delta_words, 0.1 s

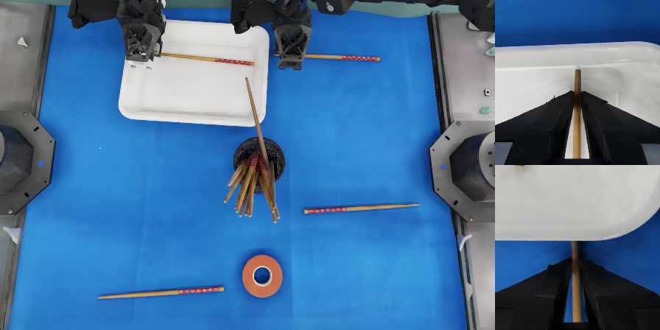R 99 653 394, 1 100 0, 5 0 100, 4. L -186 650 392, 0 100 0, 11 0 99, 3. Camera 665, 2 98 21, 100 -2 0

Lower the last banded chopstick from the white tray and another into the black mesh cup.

R right 1 up 1 away 2 cw 1 tipleft 1 close 4 L up 2 away 1 tipaway 0 close 3
